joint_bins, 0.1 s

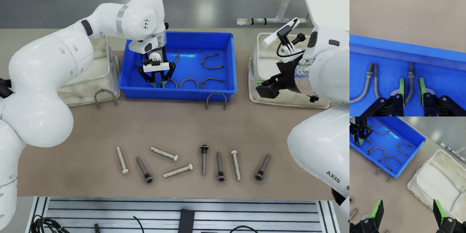R joints 14 -42 8 -151 -3 148 -12, 445 -233 291, 64 16 -75, 53 -80 28, 86. L joints -7 52 -29 -61 8 91 141, 599 87 19, -40 -7 -91, -15 99 0, 25. Camera -1 0 853, 49 3 -87, 2 -100 -2

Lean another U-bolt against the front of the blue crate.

128 128 128 128 128 128 128 255 128 128 128 128 128 128 128 0
